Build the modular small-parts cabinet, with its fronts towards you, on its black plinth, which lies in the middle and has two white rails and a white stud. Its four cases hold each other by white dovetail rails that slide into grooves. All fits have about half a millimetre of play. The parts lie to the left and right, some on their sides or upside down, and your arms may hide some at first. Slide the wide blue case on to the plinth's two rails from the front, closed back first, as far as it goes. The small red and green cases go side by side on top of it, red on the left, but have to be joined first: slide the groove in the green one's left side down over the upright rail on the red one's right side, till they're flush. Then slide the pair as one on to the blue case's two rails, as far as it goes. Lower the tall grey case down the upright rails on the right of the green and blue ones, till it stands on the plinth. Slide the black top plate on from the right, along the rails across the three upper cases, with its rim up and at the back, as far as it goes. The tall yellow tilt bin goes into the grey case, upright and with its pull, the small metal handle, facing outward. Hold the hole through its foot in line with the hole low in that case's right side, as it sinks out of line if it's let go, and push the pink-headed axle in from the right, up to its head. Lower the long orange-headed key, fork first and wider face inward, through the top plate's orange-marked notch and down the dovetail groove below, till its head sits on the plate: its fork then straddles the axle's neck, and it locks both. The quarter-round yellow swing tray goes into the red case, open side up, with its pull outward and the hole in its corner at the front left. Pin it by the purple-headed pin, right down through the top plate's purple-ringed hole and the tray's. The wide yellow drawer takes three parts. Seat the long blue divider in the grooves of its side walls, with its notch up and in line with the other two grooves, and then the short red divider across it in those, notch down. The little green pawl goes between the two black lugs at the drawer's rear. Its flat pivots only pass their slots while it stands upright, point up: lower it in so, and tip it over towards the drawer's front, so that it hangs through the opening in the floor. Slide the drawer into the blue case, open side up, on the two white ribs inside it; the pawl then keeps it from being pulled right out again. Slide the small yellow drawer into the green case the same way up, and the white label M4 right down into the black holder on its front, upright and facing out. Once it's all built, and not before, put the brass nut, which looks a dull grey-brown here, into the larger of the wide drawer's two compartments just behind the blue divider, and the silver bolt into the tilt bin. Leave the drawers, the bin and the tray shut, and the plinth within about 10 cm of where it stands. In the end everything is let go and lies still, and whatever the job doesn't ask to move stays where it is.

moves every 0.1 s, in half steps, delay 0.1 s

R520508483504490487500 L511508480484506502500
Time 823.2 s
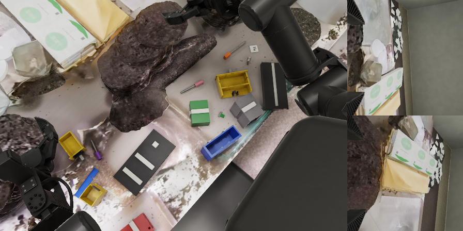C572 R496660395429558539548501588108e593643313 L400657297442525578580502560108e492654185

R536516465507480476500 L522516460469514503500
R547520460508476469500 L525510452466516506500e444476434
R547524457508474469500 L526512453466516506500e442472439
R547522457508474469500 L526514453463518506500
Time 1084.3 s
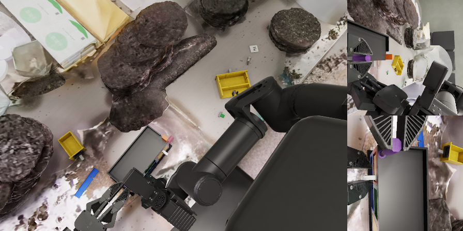C572 R477715266460586531561500579021e563646303 L468692262560521577579501438014e446619166

R517462486
R525444480
R517462483
R508490494
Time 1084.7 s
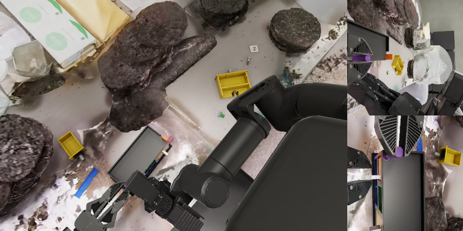C572 R480706263458586530560501580021e566647302 L468692262560521577579501438014e446619166

R508504497e494496509
R506504494e472480534
Re463472547
Re461472549
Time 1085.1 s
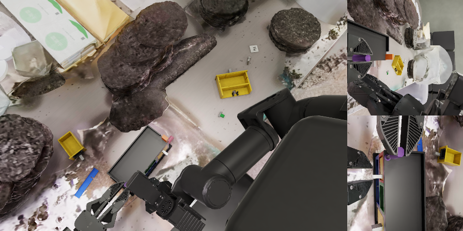C572 R481706263460586530561500579021e571650296 L468692262560521577579501438014e446619166

Re461472549
Re463472550
Re461472552
L500504500
L499508499
L499508499
L500508500
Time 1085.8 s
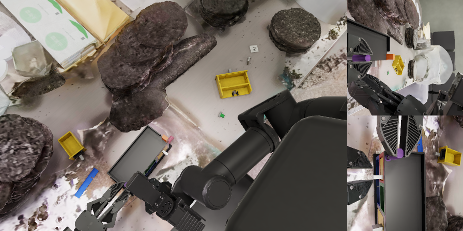C572 R481706263460586530561500579021e572651296 L468693262560521577579501438014e447620167

L500514500
L500520500
L500514500
L500512500
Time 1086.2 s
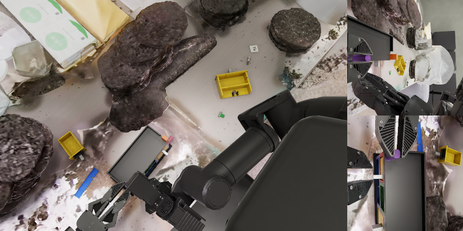C572 R481706263460586531561500579021e572651296 L468697262560522577579500438014e448623169

L500512500
L500514500
L500508500
L500504500
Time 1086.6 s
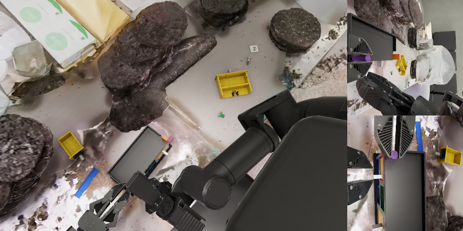C572 R481706263460586531561500579021e572651296 L468699262560522577579500438014e449625170

L500504500
L500506500
L500506500
L500506500
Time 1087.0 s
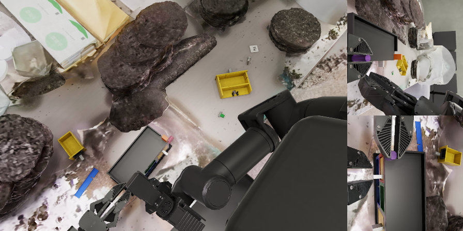C572 R481706263460586531561500579021e572651296 L468701262560521577579501438014e449626171

L500506500
hold
hold
hold
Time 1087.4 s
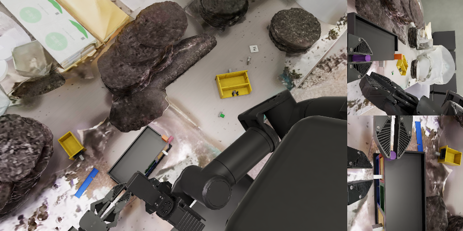C572 R481706263460586531561500579021e572651296 L468701262560521577579501438014e450627172

hold
L500502500500500500515
L500502500500500500515
L501500501500500500511
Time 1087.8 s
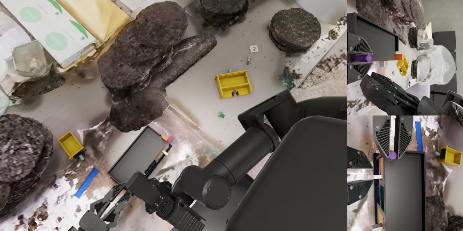C572 R481706263460586531561500579021e572651296 L468702262560521577579501438024e450627172

L503496503
L501496501
hold
hold
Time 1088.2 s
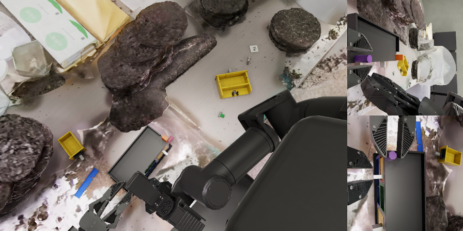C572 R481706263460586531561500579021e572651296 L467702262560521577579501439027e450627171

L499496496
L494494489
L490494485
L490494485
L491494489
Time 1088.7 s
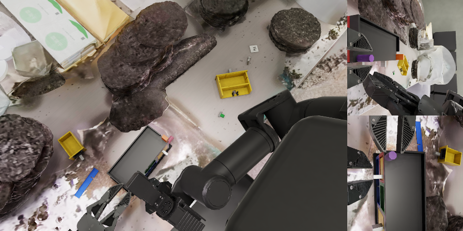C572 R481706263460586531561500579021e572651296 L466701260560521577579501438027e450626171

L491494489
L491494489
L491496489
L496496493
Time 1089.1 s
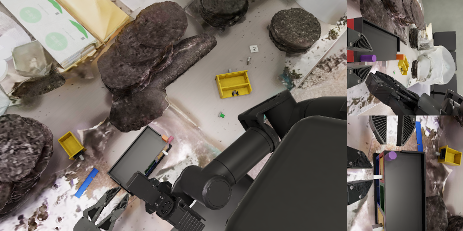C572 R481706263460586531561500579021e572651296 L464700257560521577579501438027e450626170

hold
hold
hold
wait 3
R519504524499494496518 L492508506492500506524
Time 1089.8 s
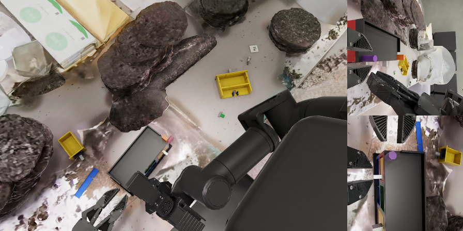C572 R481706263460586531561500579021e573650298 L464700257560521577579501439027e449624169

R536508546500490492518 L483516509483500512524
R541508567501488490513 L475516512480498514517
R519502541500492497500 L485508507489500509506
R519500544500494497518 L486506509490500507511
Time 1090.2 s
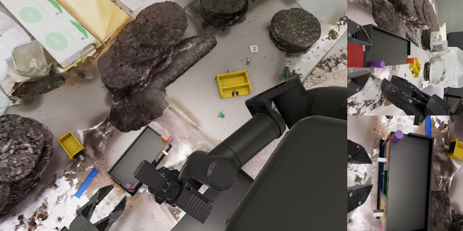C572 R488709272463589528555497583038e578647306 L460703259557535574579500439050e446619167

R533504546498490493518 L483518509483500512510
R538508567501488490513 L475516512480498514508
R520502542501492496505 L485506510489500509500
R519500544501494496519 L487506507490500507500
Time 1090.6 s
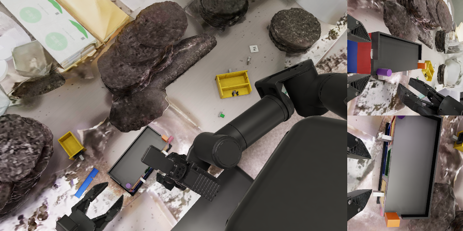C572 R495710281467591525549494587055e583643314 L456706260554547570580499440060e443614167

R533504546498488493518 L483518506483500512500
R538506567500488492513 L476518510480498514500
R522502543501494496505 L486506512489500509500
R520502542501494496518e511466538 L487508510490500507500
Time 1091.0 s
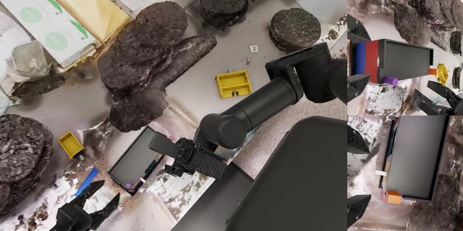C572 R501712290470593522543492590072e588637322 L453710262549558565580499440060e441611167

R532506545498488493517e516456546 L480518506483500512500
R539506569503488491513 L478518512480500514500
R525502541501492496505 L487506510489500509500
R525504538500492494500 L489508511490500507500
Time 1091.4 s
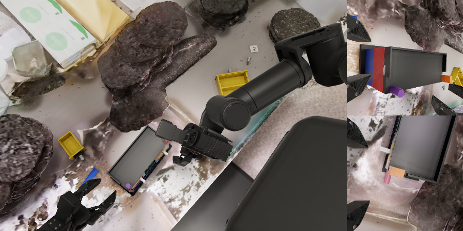C572 R508714299473594520536491593088e592630329 L449713263544569558580498441060e440609169

R535506545497488492500 L482518507483498512500
R542508566501488490500 L479516513482500516500
R523504545501494496500 L489506511489500509500
R523504542501494496500 L489508511489500509500
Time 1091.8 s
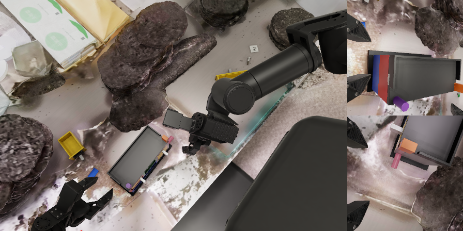C572 R514715308477596517528490595088e596623333 L446716264538578550581498442060e438608172

R533508549498488493500 L480518509483500512500
R541508567500488492500e516454527 L480516514483500514500e495508528
R525504543500494494500e507468518 L487510510489500509500e499508516
R526504545500494494500 L492510511490500507500
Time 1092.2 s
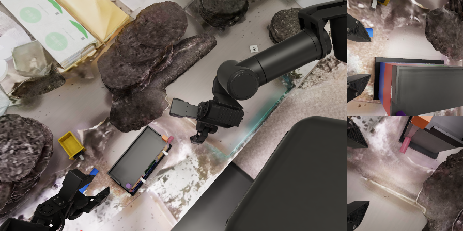C572 R521717317481597514521490597088e599617336 L442719265531586541582498443060e437608177

R536508549497488492500 L482518510483498512500
R546510567500488492500 L478516515480498514500
R525504541500494497500 L486508512490500510500
R528504541500494494500 L486510509490500510500
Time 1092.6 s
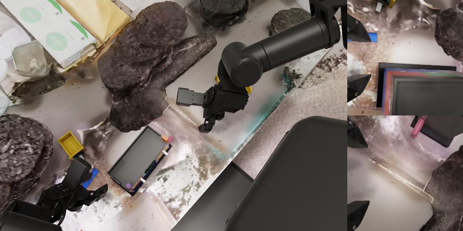C572 R528719326484598511513491599088e602612338 L438722267524592532583498444060e436609184

R535508548496488493500 L479518505482500513500
R543508564497488492500 L478518515480500514500
R528504541500494494500 L485510510489500509500
R526504539500492494500 L483512506489500509500
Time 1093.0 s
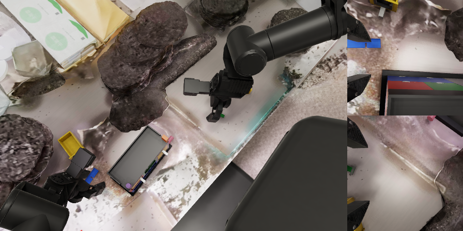C572 R534720335488599508506493600088e604608340 L435725269517596522583498444060e436610192

R536508546496488493500 L475518503483498514500
R546508564497488492500 L476518513480498514500
R528504541500494494500 L485512507489500509500
R527506538500494494500 L482512507487500510500
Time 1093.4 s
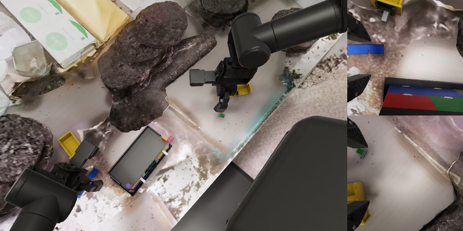C572 R541722344492600505497495600088e606605340 L432728270509599511584499445060e438611201

R535510545497488494500 L475518503483498514500
R542508557498488493500 L479516513483500514500
R527504538499494496500 L483512506487500510500
R520504528499496496500 L490504502496500504500
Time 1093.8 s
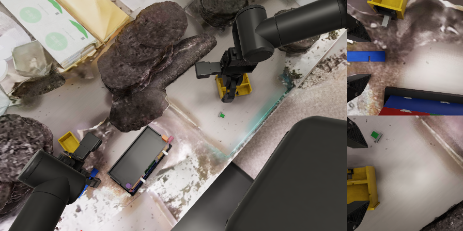C572 R547724353496600503490497599088e607603341 L428732271501600501584500446060e440613209

R520504528497494497500 L494500497
R519504529499494496500 L494500497
R519504524499496496500e496488504
R512502517499496499500
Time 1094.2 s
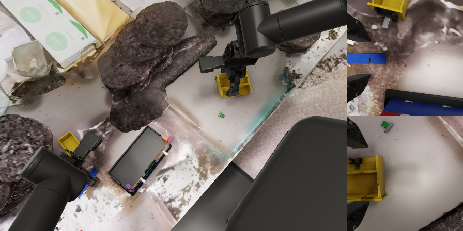C572 R551725358498600501486499599088e607602341 L427732271500600500584500446060e440613210

R509500517
R509500514499498499500
R509502511499496499500
R507502513
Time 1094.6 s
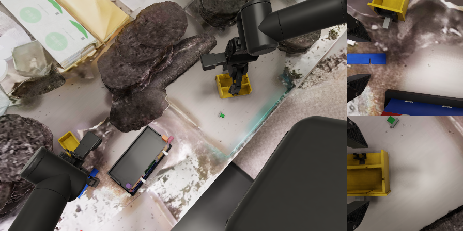C572 R553725361499600500483500599088e607600341 L427732271500600500584500446060e440613210

R509502511499498499500
R507500507
hold
hold
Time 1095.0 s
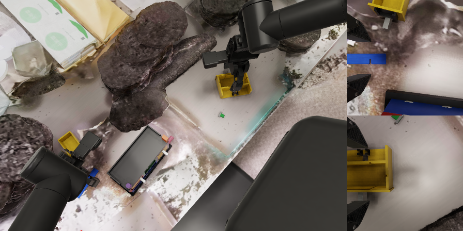C572 R554725362500600500482500598088e607600342 L427732271500600500584500446060e440613211

hold
R499512499500500500488
R497524497500500500488
R501528496500500500491
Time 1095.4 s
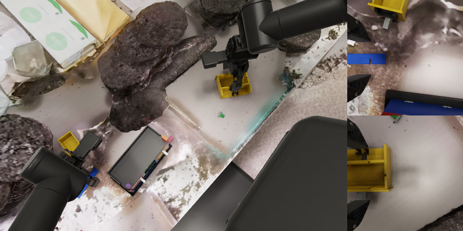C572 R554727362500600500482500598081e606601342 L427732271500600500584500446060e440613211

R504518496
R504516499
R501516499
R503518497
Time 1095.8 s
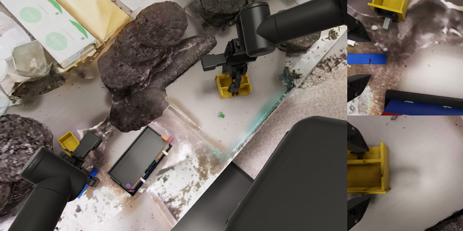C572 R554731362499600500482500598078e604603341 L427732271500600500584500446060e440613211

R503518497
R503518497
R503514497
R504506499499498499460
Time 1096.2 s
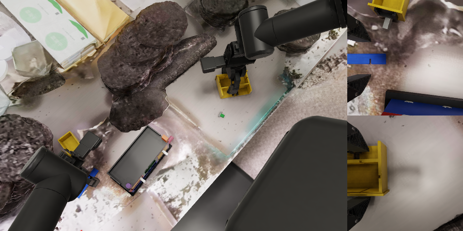C572 R554733362499600500482500598078e603604341 L427732271500600500584500446060e440613211

R503502500500498500460
R500502500500500500460
R500502500501500499460
R501502501501500499460
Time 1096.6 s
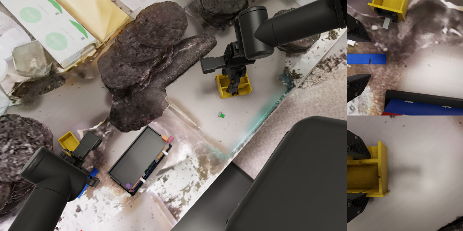C572 R554734362500600500482500598059e603605341 L427732271500600500584500446060e440613211

R500502500500500500460
hold
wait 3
R487490476500506500490
R474478452500512500490
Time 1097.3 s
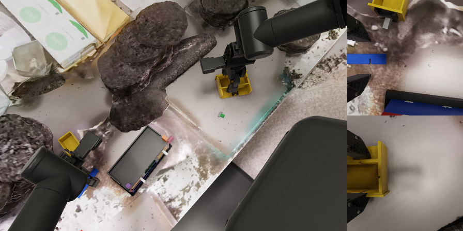C572 R554733361501600500484500599059e603605341 L427732271500600500584500446060e440613211

R470480457499508501490
R468490458499510501490
R468496447500514500490
R458498431499514501490
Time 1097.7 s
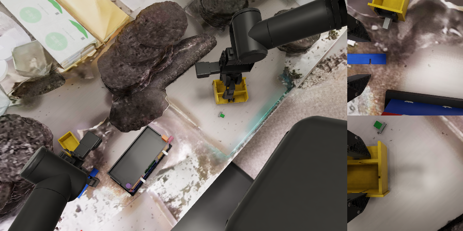C572 R548730351501600500493500600059e601606341 L427732271500600500584500446060e440613211

R470498454499508501490
R471498455499508501490
R468498447500514500490
R458498431499514501490
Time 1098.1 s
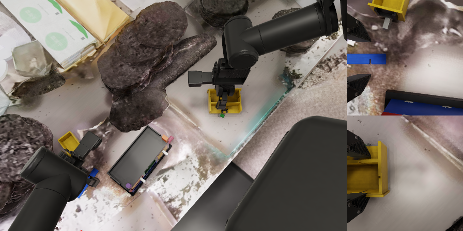C572 R542730340500600500502500600059e598610340 L427732271500600500584500446060e440613211

R472500454499510501490
R474500455497510500490
R468498447500514500490
R459498433499514501490
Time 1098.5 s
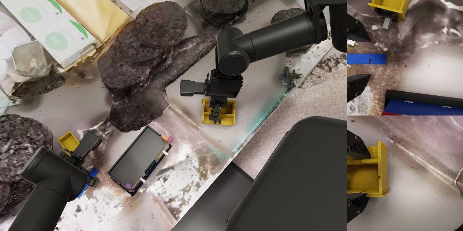C572 R535729330500600500512500599059e594615339 L427732271500600500584500446060e440613211

R472500454499510501490e479512496
R474500455500510500490e477510498
R470498451501514499490
R458498434497514500490
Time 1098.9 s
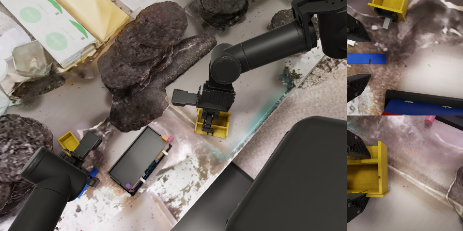C572 R529729320500600500521500598059e590618337 L427732271500600500584500446060e440613211

R474500455499510501490
R472500457499510501490
R469498445500514500490
R459498430499514501490
